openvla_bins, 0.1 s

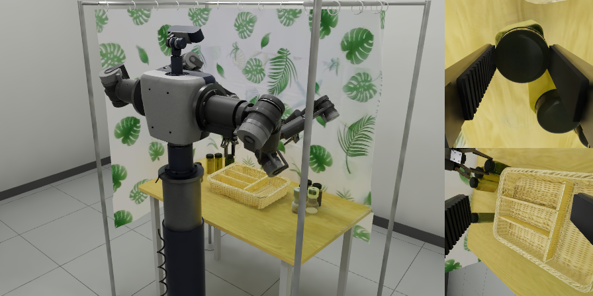R 275 -50 1930, -42 45 79, 68 73 -5, 74. L 41 39 2266, 0 94 34, -77 22 -60, 43. Camera 928, 0 -94 -34

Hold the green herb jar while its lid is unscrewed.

128 128 128 128 128 128 253 129 127 128 128 129 128 103
